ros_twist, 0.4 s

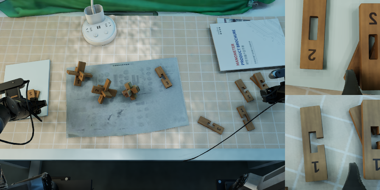R 344 -443 37, 48 16 -86, 31 -95 -1, 45. L 261 387 45, 36 11 -93, 30 -95 0, 43. Camera -21 -4 855, 38 1 -92, 2 -100 0

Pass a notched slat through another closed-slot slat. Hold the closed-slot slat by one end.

right_twist: {linear: {x: 0.011, y: 0.000, z: -0.017}, angular: {x: 0.00, y: 0.00, z: 0.00}}
right_gripper: {position: 0.044}
left_twist: {linear: {x: 0.006, y: 0.002, z: -0.017}, angular: {x: 0.00, y: 0.00, z: 0.00}}
left_gripper: {position: 0.044}
